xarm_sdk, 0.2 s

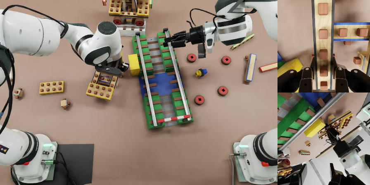R 466 -101 220, 0 93 -37, -81 21 54, 50. L 394 143 61, -1 0 -100, 26 97 0, 32. Camera -93 19 1035, 35 1 -94, 0 -100 -1
right.set_servo_cartesian([466.4, -100.5, 219.6, 123.9, 49.0, -153.0])
right.set_gripper_position(478)
left.set_servo_cartesian([394.2, 142.8, 61.5, -179.9, -0.7, 165.2])
left.set_gripper_position(307)

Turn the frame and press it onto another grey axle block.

right.set_servo_cartesian([466.5, -100.4, 219.7, 123.9, 49.1, -153.0])
right.set_gripper_position(479)
left.set_servo_cartesian([393.6, 141.9, 61.8, -180.0, -0.6, 165.7])
left.set_gripper_position(1)
